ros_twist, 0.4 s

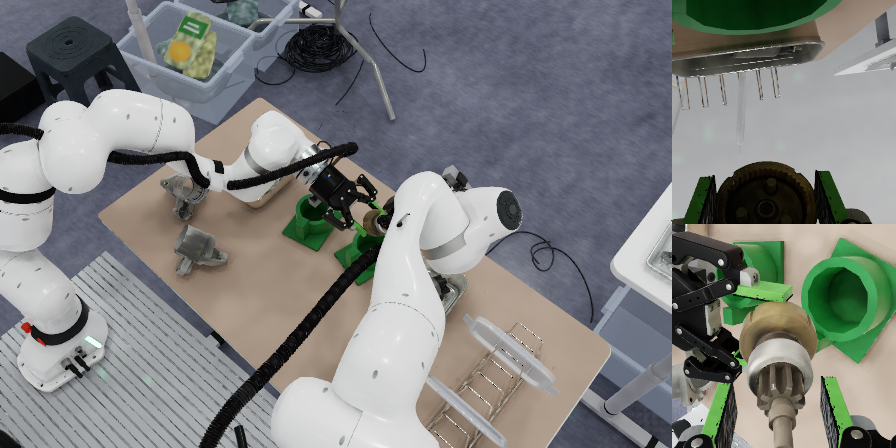R 588 -120 234, 2 65 -76, 17 -75 -64, 54. L 597 -61 167, 3 -94 -34, 99 -1 11, 62. Camera -37 -475 1303, 42 35 -83, 64 -77 0

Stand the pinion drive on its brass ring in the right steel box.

right_twist: {linear: {x: 0.000, y: 0.000, z: -0.004}, angular: {x: 0.00, y: -0.01, z: 0.00}}
right_gripper: {position: 0.002}
left_twist: {linear: {x: 0.000, y: 0.000, z: 0.000}, angular: {x: 0.00, y: 0.00, z: 0.00}}
left_gripper: {position: 0.022}
